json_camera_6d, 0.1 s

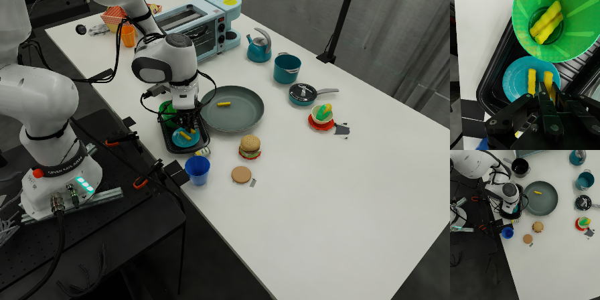R -127 -79 1023, -1 62 79, 67 -58 47, 12. Camera 791, 0 -62 -78
{"arm": {"position": [-0.127, -0.079, 1.023], "rotation": [-0.745, -0.528, 0.407, 0.667, -0.581, 0.467], "gripper": 0.012}}

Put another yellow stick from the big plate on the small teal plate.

{"arm": {"position": [-0.126, -0.075, 1.031], "rotation": [-0.745, -0.530, 0.404, 0.667, -0.583, 0.465], "gripper": 0.000}}
